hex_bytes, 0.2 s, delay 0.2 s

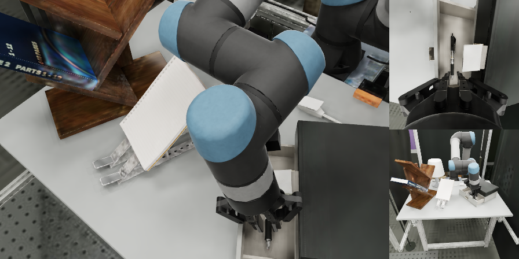R 78 608 269, 26 97 0, 96 -25 -10, 18. Camera 675, -5 79 61, 100 7 0

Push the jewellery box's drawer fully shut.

80480076A800800800C8A
